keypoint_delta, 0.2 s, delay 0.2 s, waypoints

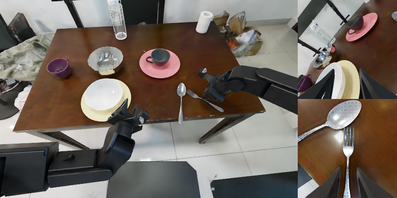R 250 504 310, -27 94 19, 55 -1 83, 28. L -68 435 226, 13 22 97, 71 66 -24, 43. Base. Camera 548, 0 87 50, 100 0 0

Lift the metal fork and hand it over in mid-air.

R506513502500500496506500502 L500500501503503498496497500 B500500500
